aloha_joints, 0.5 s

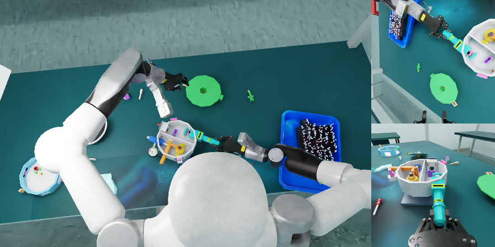R joints 52 67 -104 -101 53 -28 11, 357 -101 85, 43 86 -28, 89 -45 0, 22. L joints -106 30 106 -67 -10 -41 -49, 536 30 299, 13 -58 -80, -16 79 -59, 32. Camera 8 51 1260, 36 -2 -93, -9 -100 -1
[-1.844, 0.524, 1.849, -1.177, -0.174, -0.722, -0.853, 0.46, 0.907, 1.174, -1.812, -1.766, 0.932, -0.491, 0.186, 0.32]

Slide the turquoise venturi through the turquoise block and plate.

[-1.844, 0.524, 1.849, -1.177, -0.174, -0.722, -0.853, 0.47, 0.909, 1.156, -1.809, -1.759, 0.933, -0.487, 0.181, 0.00]
